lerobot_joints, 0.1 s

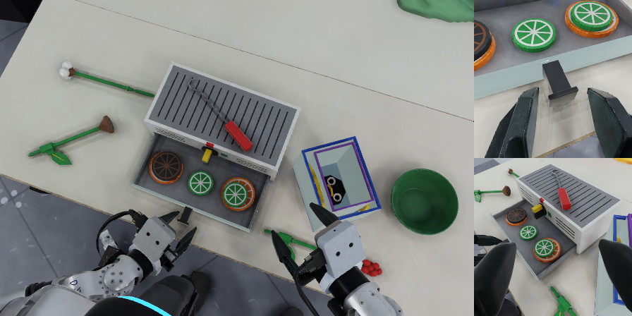R joints -26 -47 -21 -44 74 74 20, 243 -69 185, 45 81 -37, 84 -52 -12, 67. L joints 23 48 -28 -48 -30 19 32, 180 101 23, 84 -23 -50, -27 -96 1, 39. Camera 135 -28 827, 24 11 -96, 44 -90 0
{"right_j1.pos": -26.5, "right_j2.pos": -47.3, "right_j3.pos": -21.1, "right_j4.pos": -44.3, "right_j5.pos": 74.5, "right_j6.pos": 73.8, "right_j7.pos": 19.7, "right_grip.pos": 82, "left_j1.pos": 22.8, "left_j2.pos": 48.1, "left_j3.pos": -28.4, "left_j4.pos": -47.6, "left_j5.pos": -29.8, "left_j6.pos": 19.0, "left_j7.pos": 32.4, "left_grip.pos": 48}

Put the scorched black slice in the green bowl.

{"right_j1.pos": -35.0, "right_j2.pos": -42.4, "right_j3.pos": -8.9, "right_j4.pos": -43.1, "right_j5.pos": 84.4, "right_j6.pos": 73.1, "right_j7.pos": 0.3, "right_grip.pos": 84, "left_j1.pos": 22.7, "left_j2.pos": 48.5, "left_j3.pos": -28.6, "left_j4.pos": -47.6, "left_j5.pos": -30.0, "left_j6.pos": 18.8, "left_j7.pos": 32.8, "left_grip.pos": 49}
